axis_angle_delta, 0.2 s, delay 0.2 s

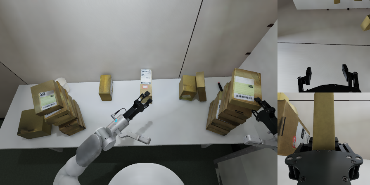R 408 -471 401, 96 27 -12, 11 3 99, 38. L 435 -10 406, 67 -73 15, 6 -16 -99, 70. Camera 105 -3 1030, 50 5 -87, 2 -100 -4

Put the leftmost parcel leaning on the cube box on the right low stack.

right position: -0.2 -1.0 -0.3; rotation: 0.43 0.08 -0.90 1.2; gripper: 0.0
left position: 0.0 0.0 0.0; rotation: 0.40 0.89 0.23 0.1; gripper: 7.1
